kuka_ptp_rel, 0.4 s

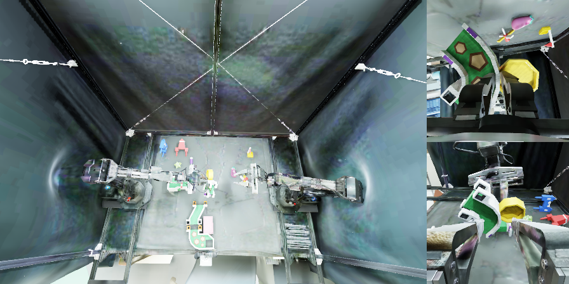R joints -16 -39 62 -46 -20 41, 36 -126 257, 2 99 -16, 100 -1 3, 31. L joints 5 -11 41 12 -4 0, 41 29 194, 6 -88 -47, 99 -2 17, 5. Camera -234 9 1226, 45 -1 -90, 2 -100 2

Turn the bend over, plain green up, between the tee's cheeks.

R: PTP_REL {A1 1.45, A2 4.82, A3 -2.23, A4 6.94, A5 -1.33, A6 -6.62}
R: GRIP(31.6)
L: PTP_REL {A1 0.87, A2 0.38, A3 2.38, A4 2.13, A5 -9.59, A6 -5.81}
L: GRIP(0.0)
